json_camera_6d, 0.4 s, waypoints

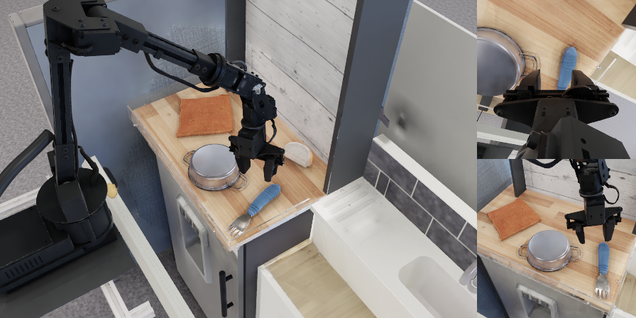R 33 17 859, 7 78 62, 88 25 -41, 42. Camera 700, -1 -68 -73
{"arm": {"position": [0.033, 0.017, 0.859], "rotation": [0.475, -0.575, 0.666, 0.877, 0.250, -0.410], "gripper": 0.042}}

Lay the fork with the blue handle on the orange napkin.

{"arm": {"position": [0.042, 0.054, 0.848], "rotation": [0.660, -0.557, 0.503, 0.751, 0.480, -0.454], "gripper": 0.042}}
